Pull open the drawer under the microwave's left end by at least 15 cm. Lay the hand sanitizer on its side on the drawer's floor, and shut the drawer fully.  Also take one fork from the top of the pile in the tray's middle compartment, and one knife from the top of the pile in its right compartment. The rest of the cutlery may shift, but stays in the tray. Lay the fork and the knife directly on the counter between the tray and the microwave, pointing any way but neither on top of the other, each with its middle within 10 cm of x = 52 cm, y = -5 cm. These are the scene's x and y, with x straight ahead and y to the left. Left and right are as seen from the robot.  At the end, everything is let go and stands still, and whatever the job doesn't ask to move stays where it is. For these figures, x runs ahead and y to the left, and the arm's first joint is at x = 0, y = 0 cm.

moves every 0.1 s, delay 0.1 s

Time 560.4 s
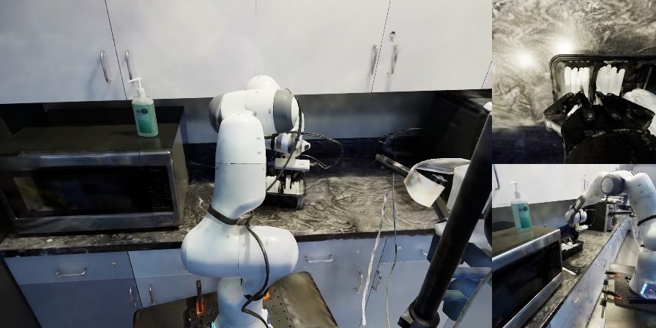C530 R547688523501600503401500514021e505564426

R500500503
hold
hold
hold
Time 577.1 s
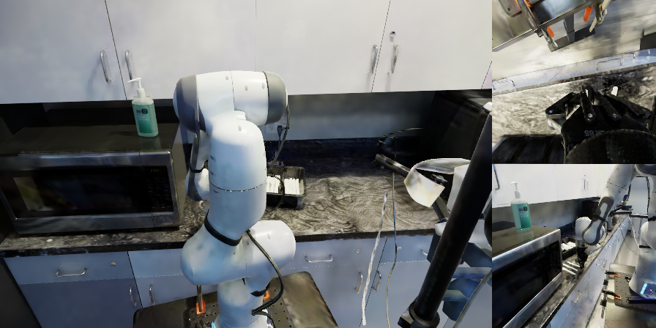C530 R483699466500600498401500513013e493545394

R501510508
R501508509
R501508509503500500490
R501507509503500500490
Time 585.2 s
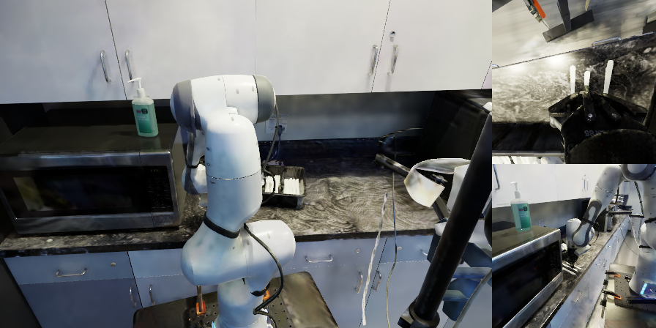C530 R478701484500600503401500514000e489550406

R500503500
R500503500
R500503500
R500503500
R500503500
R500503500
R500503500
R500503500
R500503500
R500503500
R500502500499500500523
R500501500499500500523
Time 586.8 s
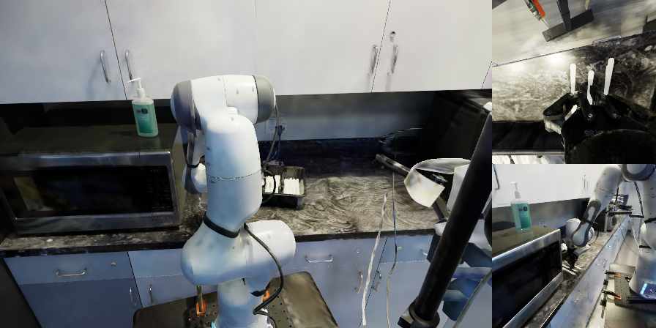C530 R478701485500600504401500514023e489550406

R498505498
R498505498
R498505498
R498505498
R498505498
R498505498
R498505498
R498505498
R499498500
R500491501
R499488501
R498485500
R494487497499500499505
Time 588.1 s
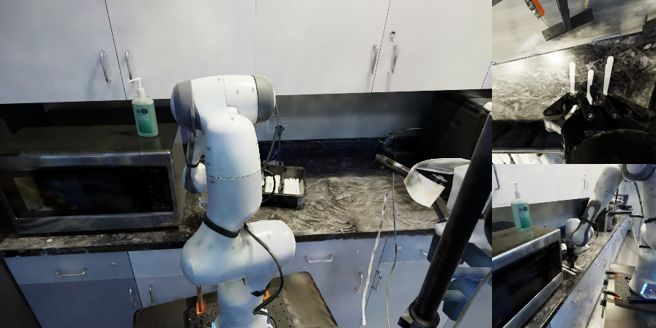C530 R478701486500600504401499513023e489550406

R490489495498500499505
R491494493498500499505
R494499493
R497502494
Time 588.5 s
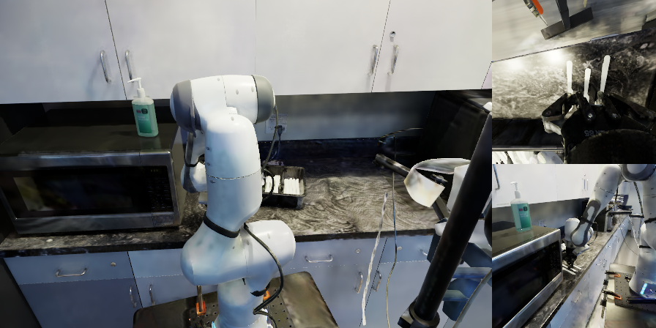C530 R476700486500600505401499512028e488550406

R499505494
R499505495
R498504497
R498502498
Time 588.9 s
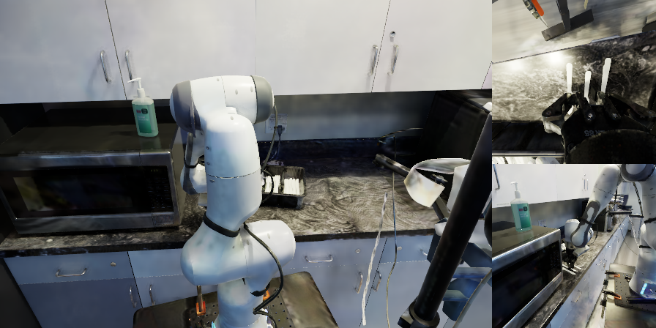C530 R476702485500600504401500512028e488551407

R498502498
R498502498
R498502498
R498502498
R498502498
R498502498
R498502498
R498503498499502499471
R498503498499502499471
R498503498499502499475
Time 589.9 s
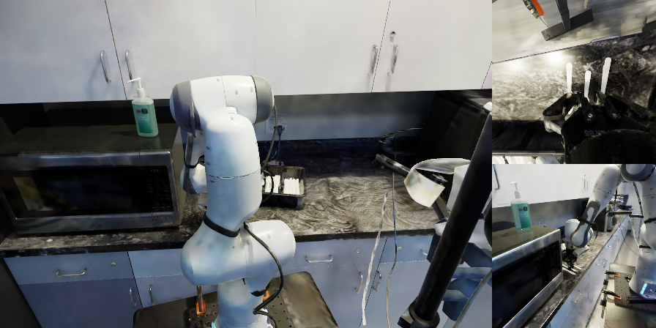C530 R476702486500600504401499512020e488551407

R499503497499502499485
R500503497499501499487
R500503497499501499487
R500503497499501499487
R500503497
R500503497
R500503497
R500503497
R500503497
R499491496
R499480495
R499459493
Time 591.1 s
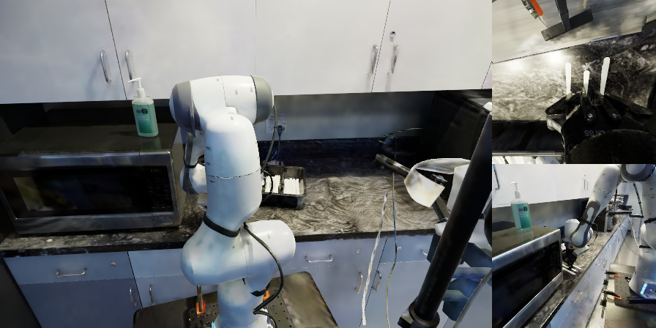C530 R475702486500600504401499513013e488550406

R500439492
R510418495
R520404496
R545419507
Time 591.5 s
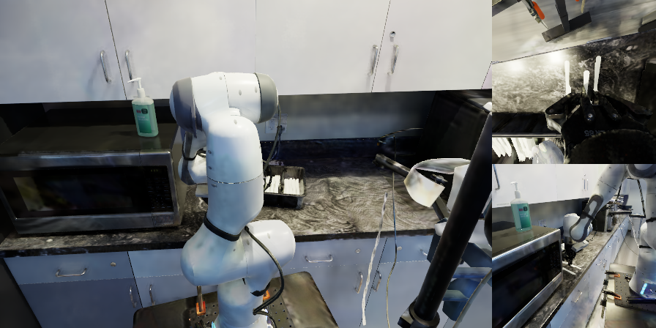C530 R475690487500600503401499513013e490547400

R565439516
R581464525
R588481531499498498490
R588490535499498498490
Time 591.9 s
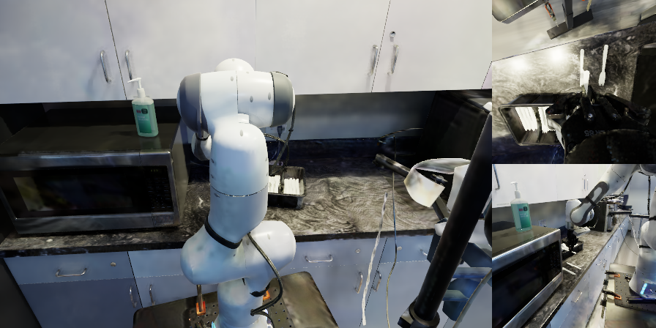C530 R495673495500600506401499515013e496545392

R584494539498498499490
R580496541497498500490
R579495543497498500490
R577496544497498500490
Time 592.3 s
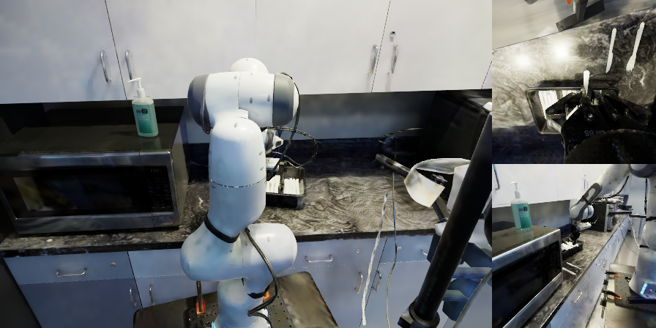C530 R521672506501600507401500515013e499548401

R576497545498498500490
R562509541497498501490
R550521538497498501490
R532529530496498501490
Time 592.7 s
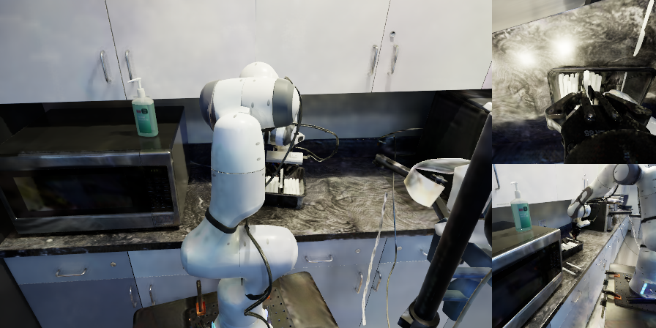C530 R540675516502600506401501515013e502554413

R518533524496498501490
R508526516497498502490
R503517511499498502490
R503507508
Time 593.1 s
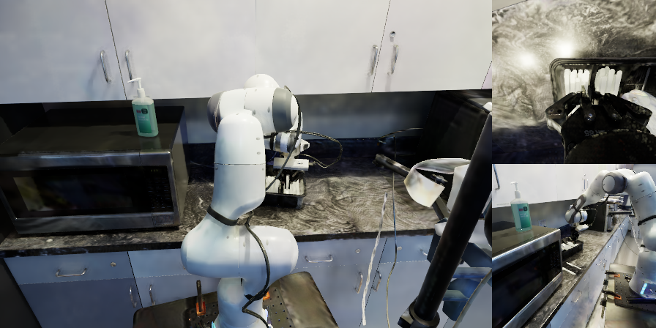C530 R546689522502600502401501515013e504563425

R503501506
R503497505
R503496505
R503495505
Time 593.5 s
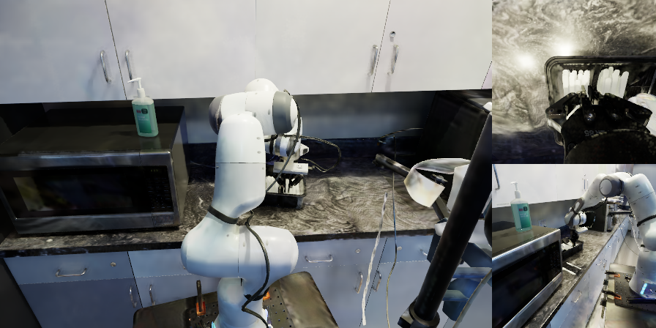C530 R546692522501600502401501515013e504565428

R503495504
R503495503
R503495503
R503495503
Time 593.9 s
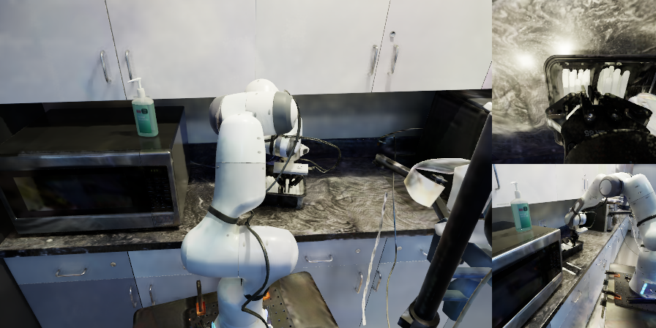C530 R546692523501600502401501515013e504566428

R503494503
R503494503
R503494502
R502494502
R501494502
R500495502
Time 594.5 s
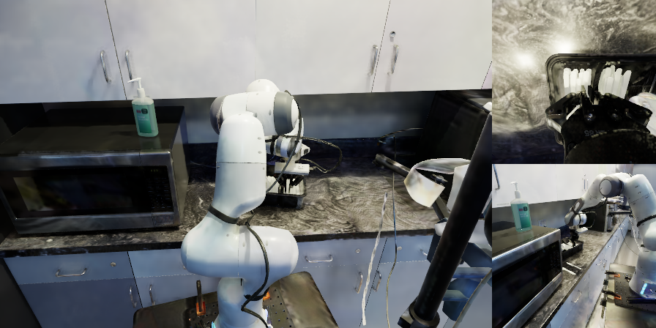C530 R547692523501600503401500514013e505566428

R499495501
R498497499
R498498498
R499498497
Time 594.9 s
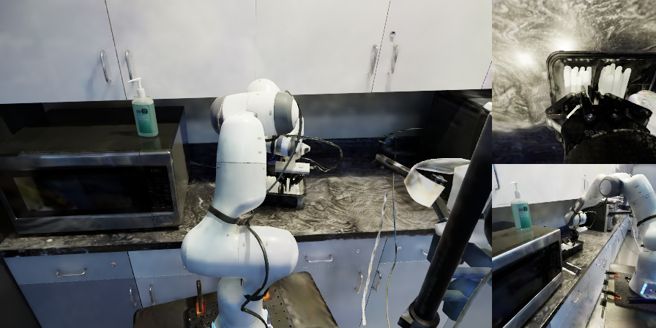C530 R547691524501600504401500513013e505566428

R499498497
R499498497
R499498497
R499498497
R499498497
R499498497
R499498497
R499499497
R499500497
R500500498
R500501498
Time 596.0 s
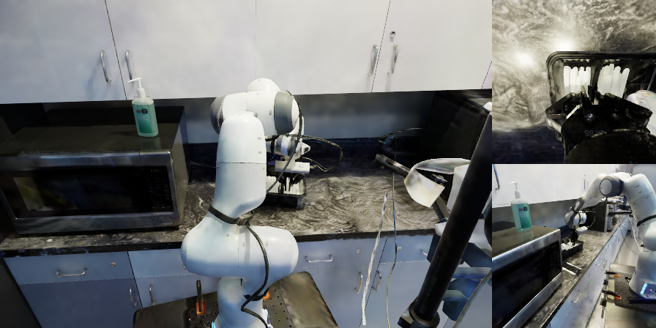C530 R546691524500600503401500513013e505565427

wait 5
R500501501
R500503501
R500503501
R500503502
R501503502500500500514
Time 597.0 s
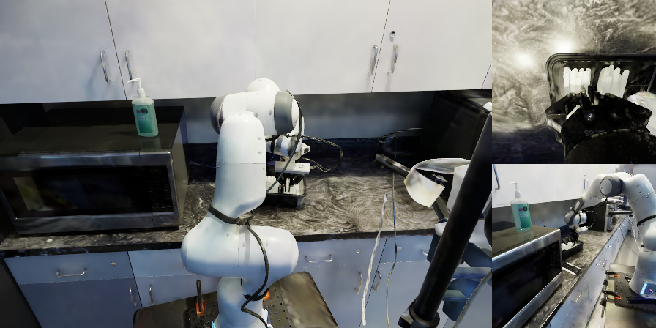C530 R546691523500600503401500513013e505565427

R501503502500500500506
R501503502500500500506
R500503502
R500503502
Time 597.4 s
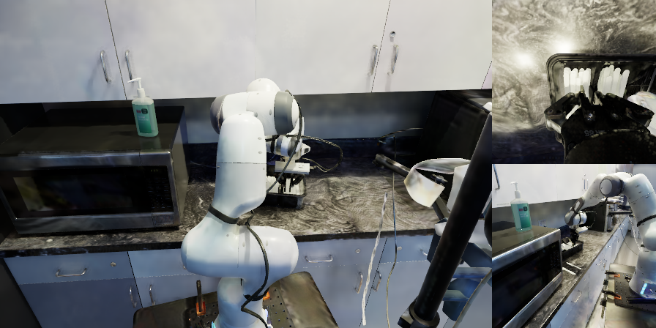C530 R546691523500600503401500513018e505565427

R500503502
R500503502
R500503502
R501502502
R501502503
R501501503
R501500503
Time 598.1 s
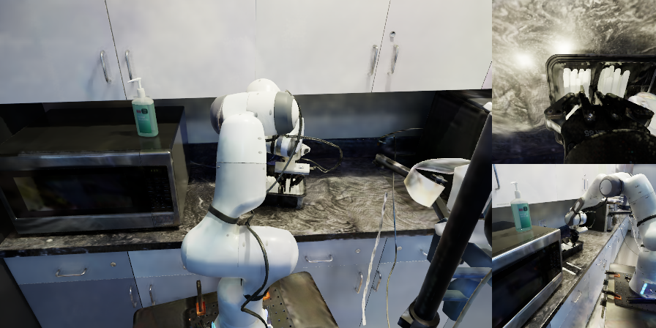C530 R546692523500600503401500514018e505566428

R501500503
R501499503
R501499503
R501500503
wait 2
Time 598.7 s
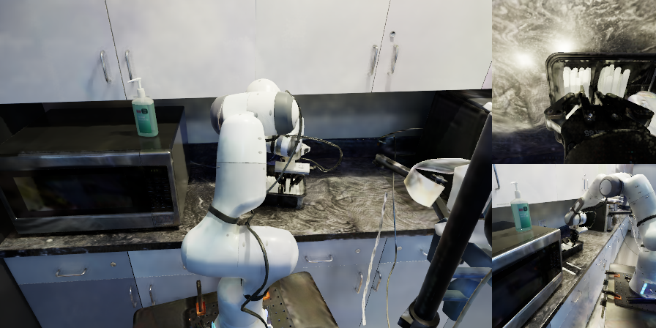C530 R546692524500600503401500513018e505566428

hold
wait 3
R500492499
R500485499
R497470494
